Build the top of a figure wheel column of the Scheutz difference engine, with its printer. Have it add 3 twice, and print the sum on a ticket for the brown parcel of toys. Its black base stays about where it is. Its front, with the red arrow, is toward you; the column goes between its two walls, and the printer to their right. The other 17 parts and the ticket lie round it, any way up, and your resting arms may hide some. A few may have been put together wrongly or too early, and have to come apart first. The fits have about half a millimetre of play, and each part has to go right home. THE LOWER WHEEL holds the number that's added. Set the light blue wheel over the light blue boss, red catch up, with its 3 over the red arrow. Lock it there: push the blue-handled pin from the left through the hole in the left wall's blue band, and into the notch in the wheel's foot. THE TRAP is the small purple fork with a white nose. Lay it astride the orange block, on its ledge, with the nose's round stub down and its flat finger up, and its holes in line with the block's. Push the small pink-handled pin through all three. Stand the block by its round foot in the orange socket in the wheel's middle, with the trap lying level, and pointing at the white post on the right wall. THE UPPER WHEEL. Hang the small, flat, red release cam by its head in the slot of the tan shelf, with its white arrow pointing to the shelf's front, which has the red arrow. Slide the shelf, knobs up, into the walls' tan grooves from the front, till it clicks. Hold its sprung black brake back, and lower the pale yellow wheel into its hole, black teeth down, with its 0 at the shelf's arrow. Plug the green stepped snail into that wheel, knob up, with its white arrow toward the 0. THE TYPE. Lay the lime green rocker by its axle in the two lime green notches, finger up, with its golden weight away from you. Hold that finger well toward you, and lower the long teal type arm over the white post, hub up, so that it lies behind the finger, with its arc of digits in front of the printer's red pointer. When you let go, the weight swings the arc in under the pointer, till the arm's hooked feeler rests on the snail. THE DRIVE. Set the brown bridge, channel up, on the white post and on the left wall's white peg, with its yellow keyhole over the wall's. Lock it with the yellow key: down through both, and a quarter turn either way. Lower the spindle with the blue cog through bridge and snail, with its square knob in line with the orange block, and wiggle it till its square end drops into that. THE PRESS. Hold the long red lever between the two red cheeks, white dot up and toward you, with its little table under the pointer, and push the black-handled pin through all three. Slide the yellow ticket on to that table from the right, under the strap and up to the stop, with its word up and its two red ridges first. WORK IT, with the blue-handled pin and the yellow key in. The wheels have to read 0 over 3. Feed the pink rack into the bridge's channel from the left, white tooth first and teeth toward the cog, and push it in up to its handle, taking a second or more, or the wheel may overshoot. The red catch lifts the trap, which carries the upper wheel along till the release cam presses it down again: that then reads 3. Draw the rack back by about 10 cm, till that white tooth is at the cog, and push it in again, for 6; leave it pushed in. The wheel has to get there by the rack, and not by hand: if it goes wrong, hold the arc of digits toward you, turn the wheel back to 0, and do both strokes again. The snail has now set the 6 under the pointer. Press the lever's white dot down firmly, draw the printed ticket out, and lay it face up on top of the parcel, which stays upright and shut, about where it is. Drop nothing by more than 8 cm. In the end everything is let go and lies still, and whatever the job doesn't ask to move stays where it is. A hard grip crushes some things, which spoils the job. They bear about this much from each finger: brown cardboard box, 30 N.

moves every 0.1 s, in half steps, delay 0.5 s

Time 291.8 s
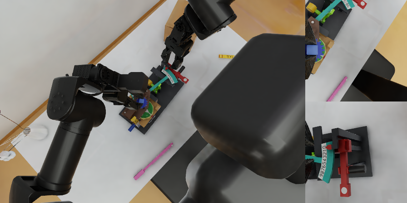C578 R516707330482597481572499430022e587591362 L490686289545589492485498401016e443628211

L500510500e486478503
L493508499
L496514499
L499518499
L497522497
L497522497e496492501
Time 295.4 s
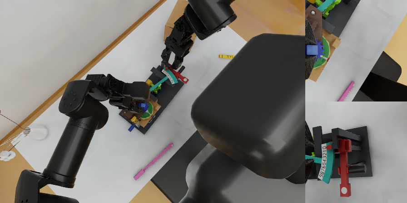C578 R516707330482597481572499430022e587591362 L491708289545589491484498401016e444629214

R519508507494512497511 L500502500500500500514
R537516513489526495511 L500502500500500500512
R554524524483546489508 L493486502500500500510
R561526526477558486500 L484472502
R564528528476562482500 L476456508
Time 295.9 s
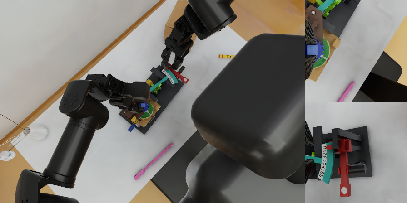C578 R516707330482597481572499430022e589591362 L491708289545589491484498401016e444629214

R563528527477564478500 L472448509
R557526527480564475500 L482466507
R556524526480564475500 L492486503
R553524526484564473500
R554526524485564469500
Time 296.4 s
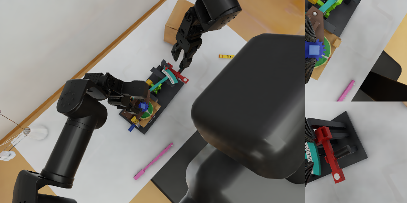C578 R528712334483594470537478410033e598594361 L489704289545589490484497401027e443628213

R551524522485562469500
R553524523488562469500e518522490
R554522522491564466500e522522488
R555524517491564466500
R555524517494562466500
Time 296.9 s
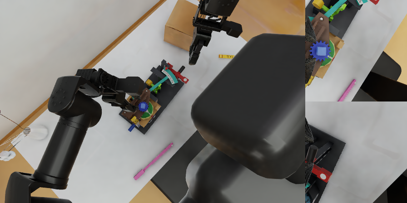C578 R543717339485591462468459414033e605598359 L487699290545589491484498401027e442626213

R556524520498562465500
R558524517499562466500
R558524514501562467500
R560522510502564466500
R558522509504564467500
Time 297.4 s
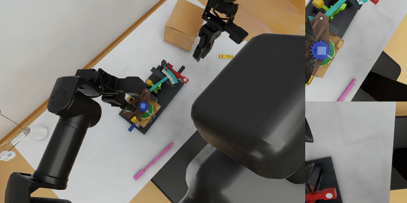C578 R553722344489592462420469448033e609601357 L486699290545589491484498401027e442626213

R560520507505562472500
R558520509508562472500 Le494490503
R558520509511564474500 Le494490503
R555520506511564477500e532498481
R560520507511566480500
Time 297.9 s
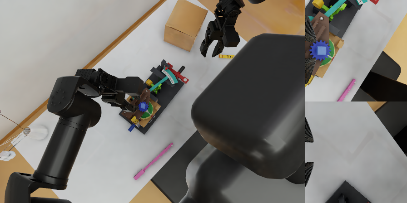C578 R565727349496595469400497504033e618600353 L486699290545589491484498401027e442626213

R558522506511566483500
R562522510512566484500
R557522516515566487500
R561524517517566491500
R564526517515566495500
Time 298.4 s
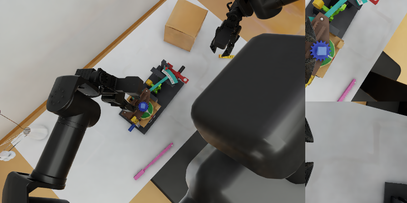C578 R579733354501598481427514567033e625599349 L486699290545589491484498401027e441625213

R575532523513566496500
R581536528513564498500
R557544519508542500500
R540554508504524499500
R514536497500510500500
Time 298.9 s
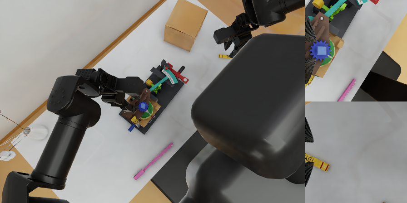C578 R592738358501600493476507597033e628599348 L486699290545589491484498401027e441625213

R510514493
hold
hold
hold
hold
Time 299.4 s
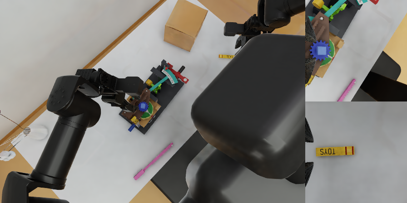C578 R603748363500600500511500599033e628602347 L486699290545589491484498401027e441625213

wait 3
R500504500500498500496
R500506500
R500508500
R500510500
R501510499500498500500
R501510499
R501508499
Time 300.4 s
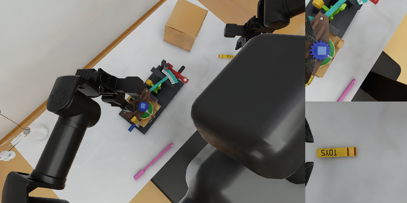C578 R604749363500600499510501599030e627603347 L486699290545589491484498401027e441625213

R501508499500498500500
R501508499
R503508500499498499500
R501508499
R500510500501498499500
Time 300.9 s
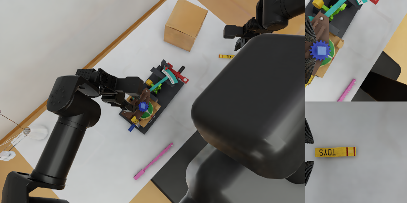C578 R604751363500600499509501600029e626605347 L486699290545589491484498401027e441625213

R500510500
R501508499
R503506500500498500500
R501508501
R501510501
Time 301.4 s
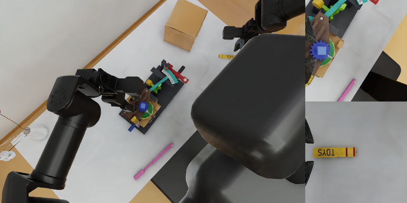C578 R604753363500600499507501600029e625607347 L486699290545589491484498401027e441625213

R501510499
R503508497
R501508499
R501508499
R501508499
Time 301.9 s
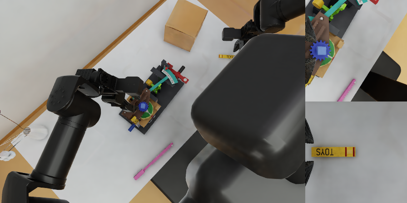C578 R604756363500600500506500600029e624608347 L486699290545589491484498401027e441625213

R501508499
R500510497
R500510497
R501510499
R501508499
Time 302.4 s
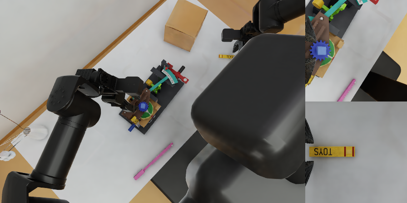C578 R604758363500600500506500600029e623610347 L486699290545589491484498401027e441625213

R501508496
R500506497
R501504499
R501504499
R501504499
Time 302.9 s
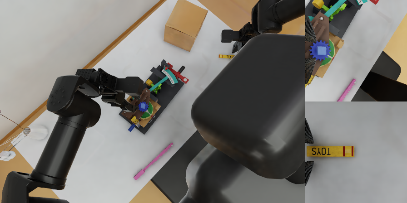C578 R604760363500600500506500600029e622612347 L486699290545589491484498401027e441625213

R501504499
R501504499
R501506499
R501506499
R500500500
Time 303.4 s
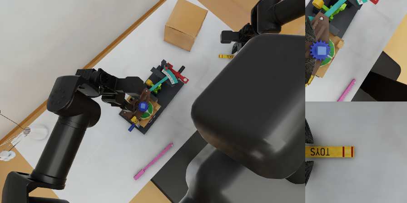C578 R604761363500600500506500600029e621613347 L486699290545589491484498401027e441625213

hold
R500498500
R500496500
hold
R501498504
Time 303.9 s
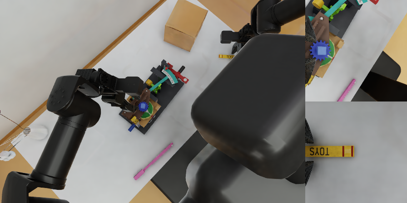C578 R604762363500600499506501600030e621614347 L486699290545589491484498401027e441625213

R501498504
R501498504
R503496506
R503496506
R503498503501500499478
R500498500500500500478
R499500499500500500484
R500500500500500500491
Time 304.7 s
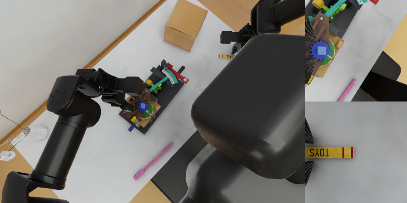C578 R604761363500600499506501600029e621613347 L486699290545589491484498401027e441625213

R499500499500500500491
R499500499500500500491
hold
hold
hold
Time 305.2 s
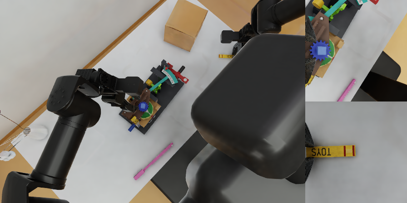C578 R604761364501600500506500600017e621612347 L486699290545589491484498401027e441625213

hold
R500472500
R497444500
R463422489483488497490
R425412475466478495490
R385408475456468502490
R379410473449460504490
R381414471458456506490
R381418468466454512490
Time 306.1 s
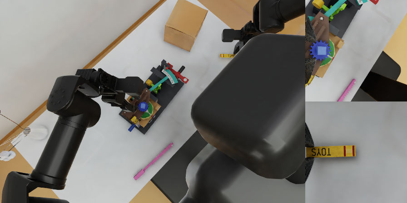C578 R604752359504600492503508600017e622608348 L486699290545589491484498401027e441625213

R382422467485452519490e479498510
R378426474502450524490e489494506
R373448491519454524490
R369470521536456523490
R371496545540458519490
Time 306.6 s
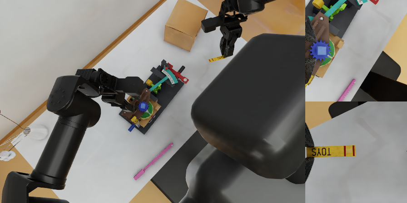C578 R578729349513589455468546583017e615604353 L486699290545589491484498401027e441625213

R385520559537464513490
R416526527524478507490
R438522493511488503490e452538495
R466514486504494501490e477528495
R491508486
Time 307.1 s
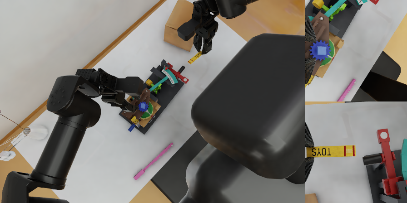C578 R546719353510598481430520568017e607605356 L486699290545589491484498401027e441625213

R501502496
hold
hold
R497500497
R493500496501500499490
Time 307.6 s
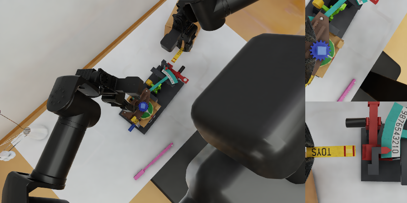C578 R533723356508600495422510562017e596611357 L486699290545589491484498401027e441625213

R491498495501498499490
R491498495
R494498497503498500490
R494498497504498499490
R491498495
R491496495501498499490
R496498499
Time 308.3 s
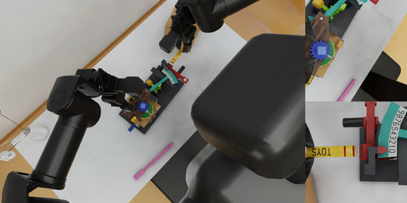C578 R532723355508600495422510561017e594611357 L486699290545589491484498401027e441625213

hold
hold
hold
R499502501501498499506
R500506500
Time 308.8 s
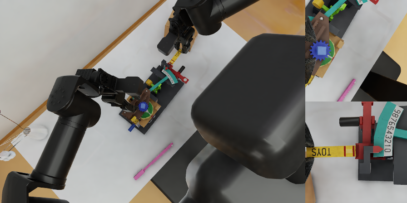C578 R530723354509600497421509561017e593612357 L486699290545589491484498401027e441625213

R500508500
R501510501
R501508499
R500506494
R496504493
R497502494
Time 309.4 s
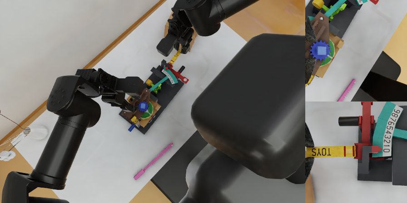C578 R530723354510599498421509560017e592612357 L486699290545589491484498401027e441625213

R497502494
R497502492
R496502493
R494502492
R493502490
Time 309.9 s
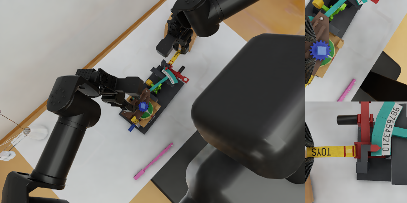C578 R529724354510599498421509560017e591613356 L486699290545589491484498401027e441625213

R493500493
R493500493
R494500492499500501500
R493500490
R493500493497500503500
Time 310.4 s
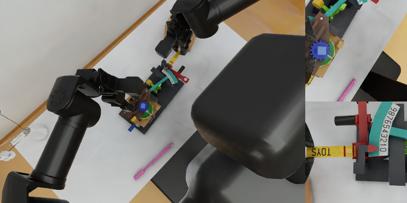C578 R529724352510599498421510560017e590613356 L486699290545589491484498401027e441625213

R491500492
R493500493
R493500493
R491500492
R491500492
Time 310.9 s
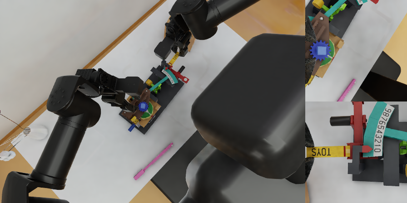C578 R528724351510599497421510560017e589614356 L486699290545589491484498401027e441625213

R491500492
R491500492
R491500492
R493500490
R491500492
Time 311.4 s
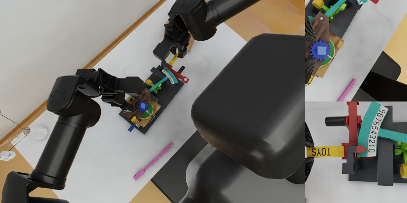C578 R527724349509599496421510560017e589614356 L486699290545589491484498401027e441625213

R491500492
R491500492
R491500492
R493500493
R493500493
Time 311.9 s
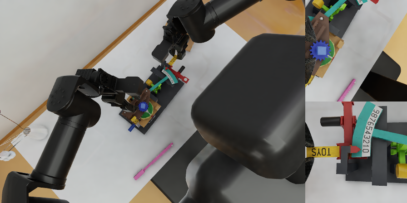C578 R525724347509600496421510560017e587615356 L486699290545589491484498401027e441625213

R493500490
R493500490
R493500490
R493500490
R493500490
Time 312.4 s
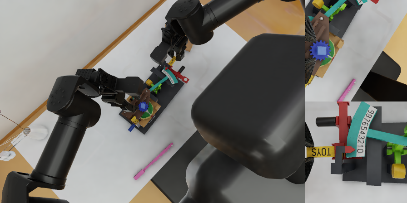C578 R524724346509599496421510560017e586615355 L486699290545589491484498401027e441625213

R493500493
R494500494
R494500494e506506497
R494500494
R494500492
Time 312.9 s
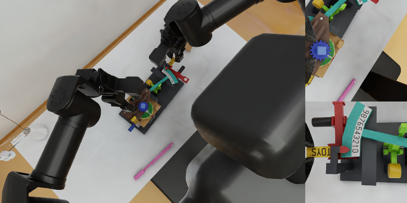C578 R523724345510599497421510560017e585616355 L486699290545589491484498401027e441625213

R500500500500500500500
hold
hold
hold
R499500499500500500514 L484496479494496494507
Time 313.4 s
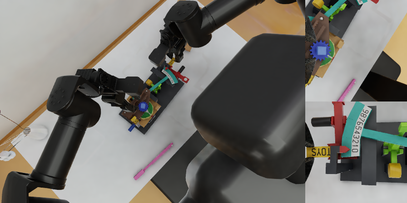C578 R523724345510599497421510561017e585617355 L486699290545589491484498401027e441624212

R499500499500500500512 L467492457490492490507
R500488500500500500509 L441490429481482485506
R501478501 L429486409474476478500
R497464509 L436510397468470478500
R496456510 L454534389464464477500
R496470510 L484564384466462481500
R497488509 L498582387471460486500
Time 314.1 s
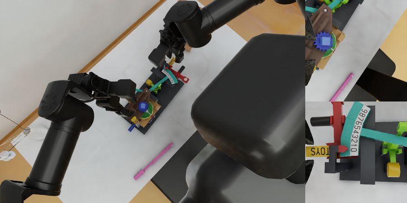C578 R523724343510599496421510560028e585616355 L481697282553584487489491401033e440623207

R501498504 L513588385483458495500
R501498504 L513592385493458502500
L519588385506460506500
L519590385516460512500
L520588378523464514500
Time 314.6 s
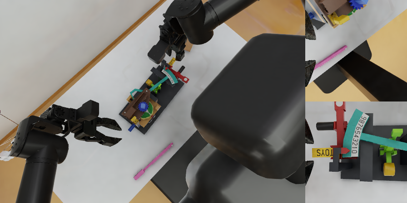C578 R522717344509600496421510560028e586614356 L471706256571569487517465408034e441619189

L523588375529468514500
L525590379526472511500
L527592382523478508500
L533578431514486505500e550574500
L536564468503494500500e544564506
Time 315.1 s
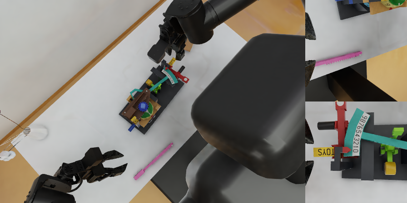C578 R522717344509600497421509561028e586614356 L473731229561574528556485419034e448617170

L518530504
L506512500
hold
hold
hold
